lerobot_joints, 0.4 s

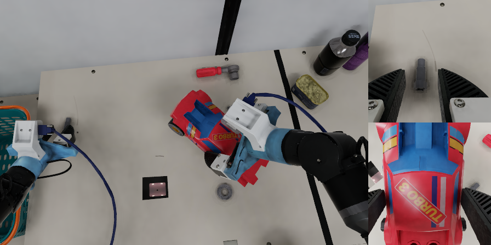R joints 9 77 -61 28 52 -51, 318 -146 171, 38 44 -81, 73 -68 -2, 95. L joints 3 96 -39 40 -16 -32, 425 280 51, 77 -11 -63, -14 -99 0, 39. Camera 169 -44 723, 33 -3 -94, -11 -99 -1
{"right_j1.pos": 8.7, "right_j2.pos": 77.2, "right_j3.pos": -60.9, "right_j4.pos": 28.0, "right_j5.pos": 52.5, "right_j6.pos": -50.7, "right_grip.pos": 99, "left_j1.pos": 2.8, "left_j2.pos": 95.8, "left_j3.pos": -39.1, "left_j4.pos": 40.3, "left_j5.pos": -16.5, "left_j6.pos": -31.6, "left_grip.pos": 41}

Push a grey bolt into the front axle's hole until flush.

{"right_j1.pos": 8.7, "right_j2.pos": 77.2, "right_j3.pos": -60.9, "right_j4.pos": 28.0, "right_j5.pos": 52.5, "right_j6.pos": -50.7, "right_grip.pos": 56, "left_j1.pos": 3.6, "left_j2.pos": 99.2, "left_j3.pos": -38.2, "left_j4.pos": 34.4, "left_j5.pos": -20.0, "left_j6.pos": -24.6, "left_grip.pos": 41}
